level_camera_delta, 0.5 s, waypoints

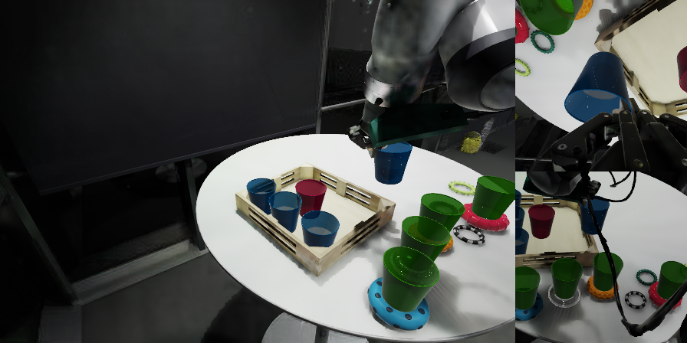R 253 255 529, 16 89 42, -99 17 1, 6. Camera 448, -2 49 87, 100 4 0

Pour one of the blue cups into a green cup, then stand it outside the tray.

R583464472488480498494
